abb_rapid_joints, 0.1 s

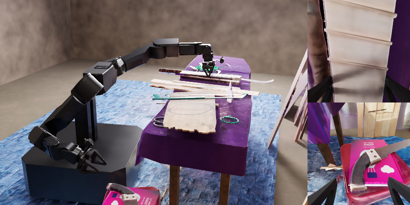R joints -137 165 114 -111 -53 43 33, 260 -502 -143, 93 -7 -37, -8 -100 1, 74. L joints 108 -43 -115 39 112 -14 -85, 702 455 50, 14 -8 -99, -14 -99 6, 70. Torso joints 340. Base. Camera 740 -1790 661, -17 92 -34, 98 18 0
T_ROB_R: MoveAbsJ [-137.1,164.8,113.9,-110.8,-52.8,42.9,33.4], vmax, fine, tool0;
T_ROB_R: g_MoveTo 74.0;
T_ROB_L: MoveAbsJ [107.8,-43.0,-114.8,39.3,111.7,-13.9,-84.9], vmax, fine, tool0;
T_ROB_L: g_MoveTo 70.1;
Set_torso [340.0];
Set_base [0.0,0.0,0.0];

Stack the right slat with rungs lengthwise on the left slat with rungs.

T_ROB_R: g_MoveTo 74.7;
T_ROB_L: MoveAbsJ [107.3,-43.1,-114.8,39.4,111.7,-13.9,-84.4], vmax, fine, tool0;
T_ROB_L: g_MoveTo 29.5;
